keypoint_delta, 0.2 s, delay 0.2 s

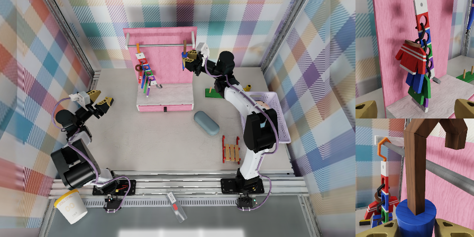R 31 580 641, -89 -9 45, 46 -14 88, 23. L -338 676 502, 63 -9 77, 77 -1 -64, 57. Camera 954, 0 87 50, 100 1 0

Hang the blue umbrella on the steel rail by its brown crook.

R500505515513497523492503483 L500500500497500503503500497
